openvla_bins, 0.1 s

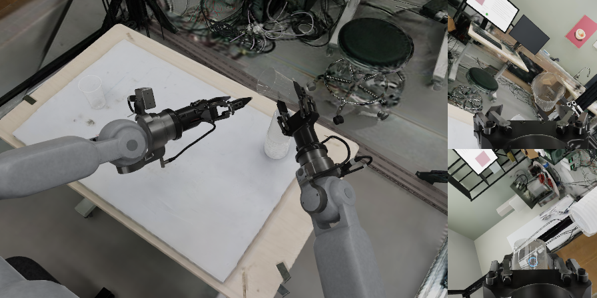R 152 -146 933, -23 -86 46, -57 50 65, 51. L 35 -119 909, 81 -37 46, 54 14 -83, 87. Camera 1004, 0 -53 -85

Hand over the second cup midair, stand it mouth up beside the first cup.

127 128 127 128 127 128 145 132 127 124 128 131 128 254
